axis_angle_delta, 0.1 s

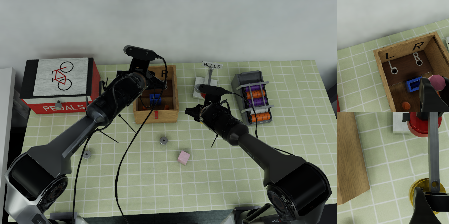R 348 -184 119, 43 -10 -90, -23 -97 0, 30. L 434 11 231, 63 -21 -75, -31 -95 0, 14. Camera -1 -7 909, 41 -6 -91, -5 -100 4

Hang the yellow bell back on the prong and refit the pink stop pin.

right position: 2.1 -0.4 0.1; rotation: -0.10 -0.36 0.93 0.2; gripper: 1.9
left position: 0.0 0.0 0.0; rotation: -0.05 -0.98 -0.22 0.1; gripper: 0.7
